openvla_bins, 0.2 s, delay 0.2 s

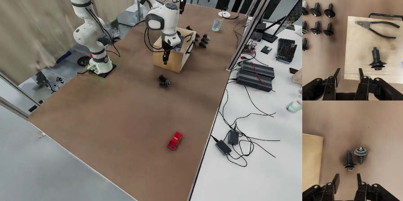R 108 -284 984, 2 57 82, -30 79 -54, 41. L 251 -733 1119, 1 58 81, -36 76 -54, 42. Camera 858, -2 -57 -82

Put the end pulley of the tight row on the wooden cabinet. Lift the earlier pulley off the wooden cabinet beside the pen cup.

127 146 145 128 128 128 123 123 147 136 128 128 128 122
